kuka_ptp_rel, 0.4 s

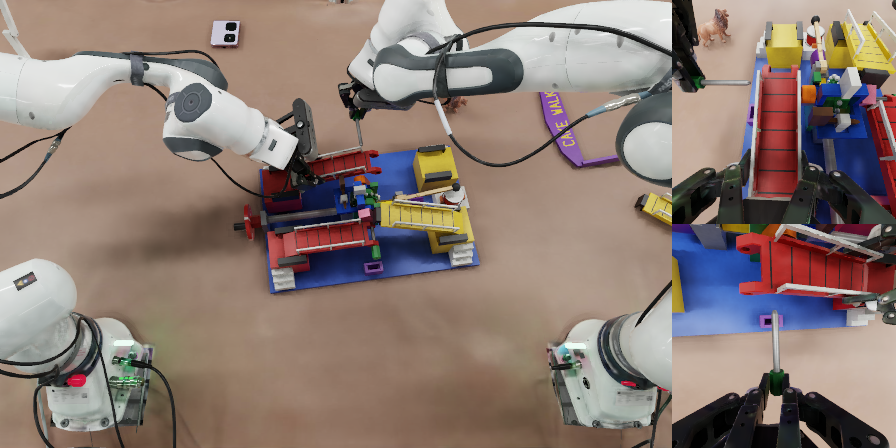R joints 21 36 22 -95 -1 138 -148, 522 -22 126, -3 26 -96, -13 96 26, 17. L joints 36 69 -77 -132 93 145 -17, 379 66 114, 9 -53 -84, -99 -15 -1, 52. Camera -94 15 1027, 35 1 -94, 1 -100 -1

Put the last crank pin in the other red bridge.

R: PTP_REL {A1 0.00, A2 0.03, A3 0.01, A4 0.11, A5 0.00, A6 -0.26, A7 0.00}
R: GRIP(0.4)
L: PTP_REL {A1 0.07, A2 -0.04, A3 -0.08, A4 -0.03, A5 -0.13, A6 -0.01, A7 0.07}
L: GRIP(11.9)
